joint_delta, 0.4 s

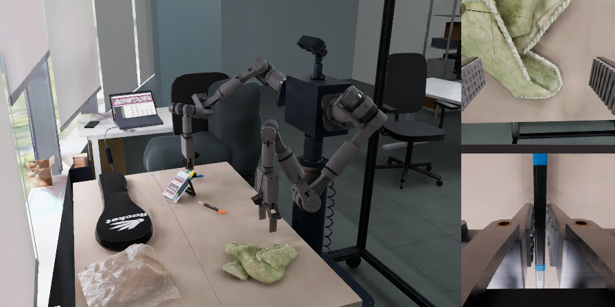R joints -49 70 68 -90 49 109 -135, 464 -265 32, 0 0 -100, 1 100 0, 9. L joints 43 92 -98 -108 -23 150 -27, 374 431 113, -1 1 -100, -5 -100 -1, 81. Camera 938 1614 847, -32 -88 -34, -94 34 0

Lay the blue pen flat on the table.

R492504495506491485496513
